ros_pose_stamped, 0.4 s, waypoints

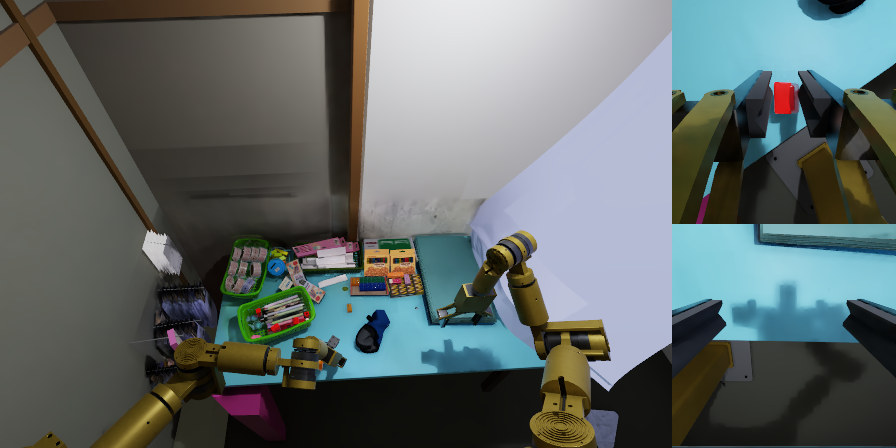R 436 -451 151, 3 1 -100, 2 -100 -1, 91. L 388 -60 57, 26 -18 -95, -58 -82 0, 21. Camera -41 -56 1217, 65 -2 -76, -5 -100 -1
right_pose: {position: {x: 0.4355, y: -0.4515, z: 0.1508}, orientation: {x: -1.000, y: -0.009, z: -0.013, w: 0.007}}
right_gripper: {position: 0.0910}
left_pose: {position: {x: 0.3881, y: -0.0601, z: 0.0575}, orientation: {x: 0.941, y: -0.298, z: 0.154, w: 0.047}}
left_gripper: {position: 0.0215}

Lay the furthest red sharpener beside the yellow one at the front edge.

left_pose: {position: {x: 0.3883, y: -0.0589, z: 0.0326}, orientation: {x: 0.943, y: -0.292, z: 0.154, w: 0.045}}
left_gripper: {position: 0.0163}
